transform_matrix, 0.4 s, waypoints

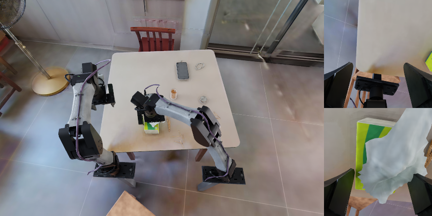R 254 105 63, 32 9 -94, 20 -98 -3, 87. L 277 345 176, 28 8 -96, 26 -97 0, 86. Camera -163 19 920, 51 3 -86, 5 -100 -1
right matrix: 0.926 0.203 0.318 0.254 0.183 -0.979 0.093 0.105 0.330 -0.028 -0.943 0.063; gripper: 0.087
left matrix: 0.924 0.257 0.283 0.277 0.245 -0.967 0.076 0.345 0.293 -0.001 -0.956 0.176; gripper: 0.086

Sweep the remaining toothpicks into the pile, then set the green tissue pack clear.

right matrix: 0.951 0.090 0.296 0.260 0.087 -0.996 0.023 0.102 0.297 0.004 -0.955 0.043
left gripper: 0.087
